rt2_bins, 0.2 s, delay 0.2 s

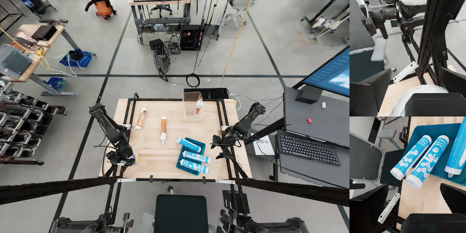R -185 -267 205, -49 48 -73, 86 13 -50, 79. L -288 367 215, -79 25 -56, 31 95 -1, 75. Camera -296 -1 1031, 42 1 -91, 1 -100 -1

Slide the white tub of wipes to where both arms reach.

0 128 128 128 128 128 128 0 124 122 129 126 129 130 9
